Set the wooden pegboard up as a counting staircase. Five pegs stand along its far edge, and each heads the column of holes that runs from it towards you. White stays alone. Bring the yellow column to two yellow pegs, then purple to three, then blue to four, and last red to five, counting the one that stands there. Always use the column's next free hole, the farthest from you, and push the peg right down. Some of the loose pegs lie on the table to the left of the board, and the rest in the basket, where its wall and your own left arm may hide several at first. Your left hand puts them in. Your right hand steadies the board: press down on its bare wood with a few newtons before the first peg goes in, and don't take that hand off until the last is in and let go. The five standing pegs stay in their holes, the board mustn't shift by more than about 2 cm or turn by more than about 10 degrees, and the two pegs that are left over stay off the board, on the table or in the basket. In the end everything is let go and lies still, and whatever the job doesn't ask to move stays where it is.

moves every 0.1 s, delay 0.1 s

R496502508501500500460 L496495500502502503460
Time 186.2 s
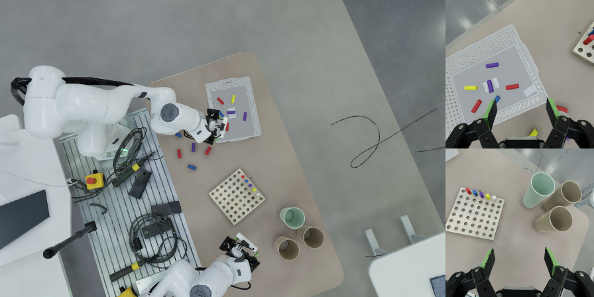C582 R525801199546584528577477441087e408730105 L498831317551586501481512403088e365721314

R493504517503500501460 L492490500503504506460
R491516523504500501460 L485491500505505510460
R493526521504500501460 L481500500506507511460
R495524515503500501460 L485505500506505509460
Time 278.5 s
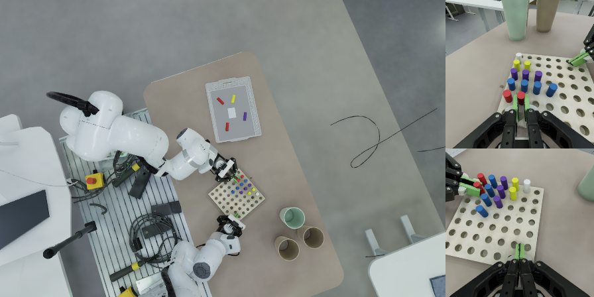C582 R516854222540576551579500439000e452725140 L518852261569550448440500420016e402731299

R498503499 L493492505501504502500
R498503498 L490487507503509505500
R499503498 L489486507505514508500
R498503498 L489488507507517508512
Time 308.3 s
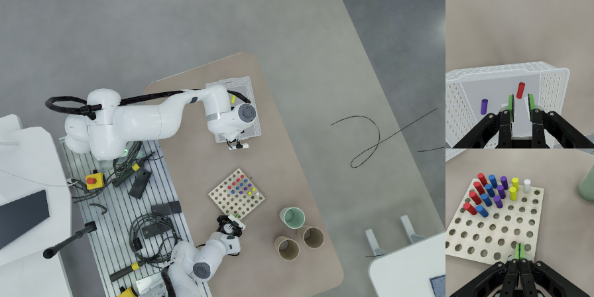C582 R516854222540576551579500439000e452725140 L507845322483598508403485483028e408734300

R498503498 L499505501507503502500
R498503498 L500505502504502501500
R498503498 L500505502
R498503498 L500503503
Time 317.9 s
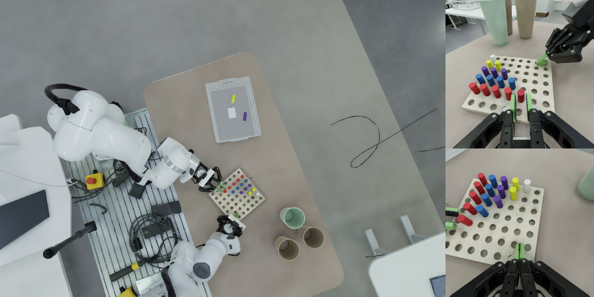C582 R516854222540576551579500439000e452725140 L500847250572543446440500420025e390726300

R498503499 L484472512
R498503499 L489478510500500499491
R497499497 L490477509501500498540
R496495496 L488475507501500499540
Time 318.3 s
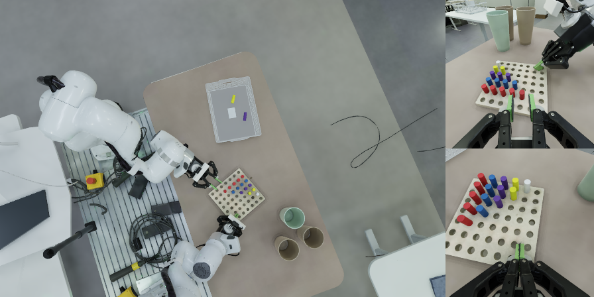C582 R516854222540576551579500439000e452725139 L495837255572542445439500420032e381723313

R496493496 L489471507500500500540
R496481494500500500540 L489468508500500500540
R494472491501500500540 L489469507500500501535
R492469489500500500540 L493474505500500501525e473500505
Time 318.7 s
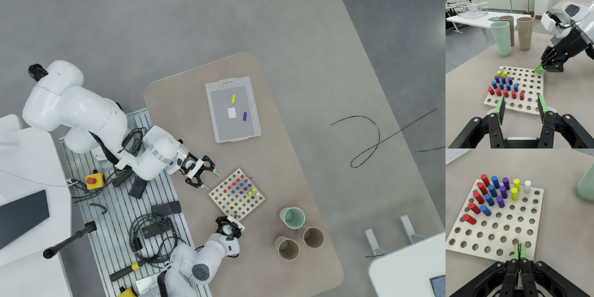C582 R514847220539577551579500439011e445723133 L490823258572542445440500420071e369722320

R492476490500500500540 L496485503500500500516e480500495
R495482495500500500540 L498498501500501500507
R496485495500500500540 L499497500
R496490497500500500540 L500495501
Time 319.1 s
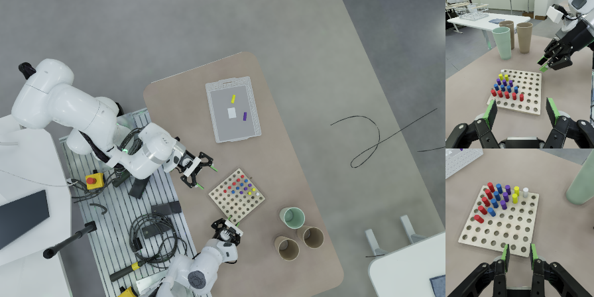C582 R512839217539577550579500439048e436722122 L489818259572542445439500421087e362722321

R497491498501500500539 L499498500e494500493
R498492498501500500530 Le495500490
R497491497500500500521
R497491497500500500512
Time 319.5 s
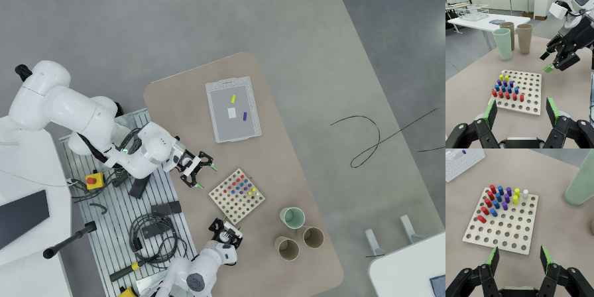C582 R511836216539577551579500439084e434722117 L488817259572542445439500421087e361722320

R497491497
R498492497
R497493497
R498496499 Le497500492
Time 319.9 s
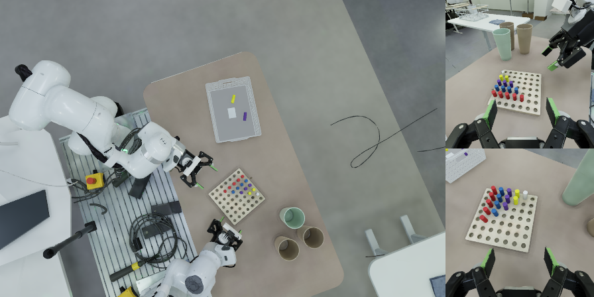C582 R511834215539577551579500439087e432723113 L489817259572542445439500421087e361722319

R499498500 Le497500492
hold
hold
hold
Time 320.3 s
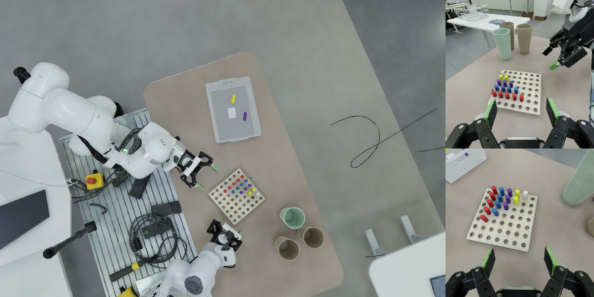C582 R510834215539577551579500439087e431723112 L489818259572542445439500421087e360722318

hold
hold
hold
hold
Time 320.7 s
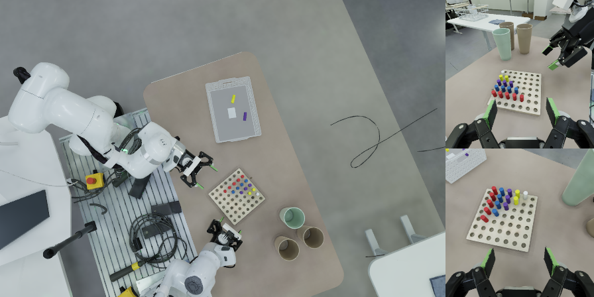C582 R510833215539577551579500439087e431723112 L489818259572542445439500421087e360722318

hold
hold
hold
hold
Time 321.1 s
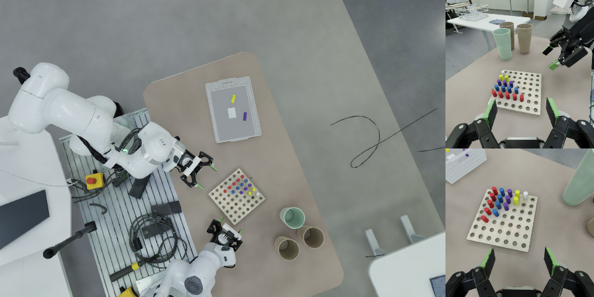C582 R510833215539577551579500439087e431723111 L489818259572542445439500421087e360722318

hold
hold
hold
hold
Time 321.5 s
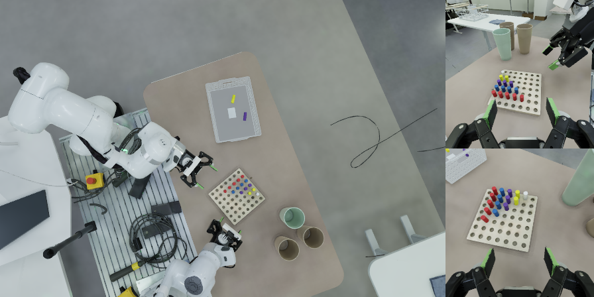C582 R510833215539577551579500439087e431723111 L489818259572542445439500421087e360722318

hold
hold
hold
hold
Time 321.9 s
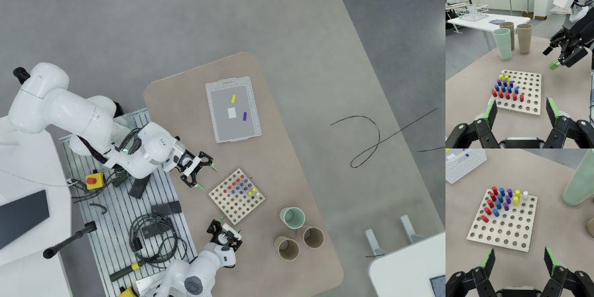C582 R510833215539577551579500439087e431723111 L489818259572542445439500421087e360722318

done
